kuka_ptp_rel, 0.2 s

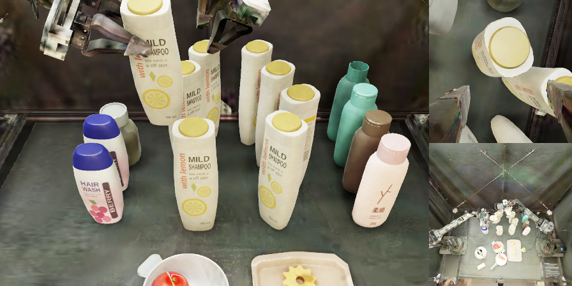R joints -39 22 -34 19 75 -58, 288 10 279, 3 52 -85, 94 28 20, 52. L joints 42 -20 25 -57 41 82, 183 86 333, 6 -90 -42, 97 -4 23, 39. Camera -303 -12 577, 75 2 -66, 1 -100 -1

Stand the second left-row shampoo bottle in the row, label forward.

R: PTP_REL {A1 -1.98, A2 4.40, A3 -5.92, A4 3.89, A5 4.84, A6 0.10}
R: GRIP(51.8)
L: PTP_REL {A1 0.83, A2 3.71, A3 0.58, A4 -4.70, A5 0.63, A6 3.27}
L: GRIP(0.0)
